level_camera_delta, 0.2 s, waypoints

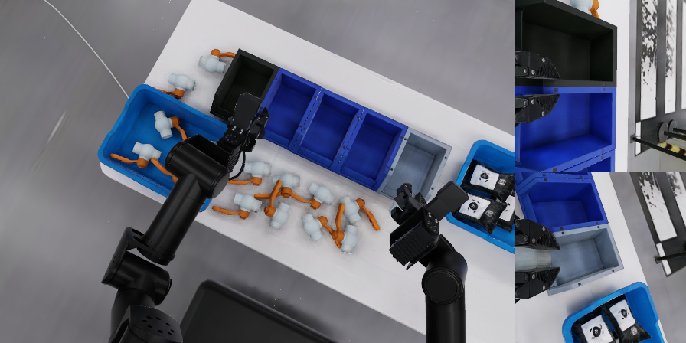R 370 1261 190, 24 82 51, 74 18 -65, 28. L 5 1340 419, 30 70 64, 90 0 -43, 23. Camera 1410, 0 98 19, 100 0 0

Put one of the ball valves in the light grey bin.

R505503511501497498472 L500500500500500500477
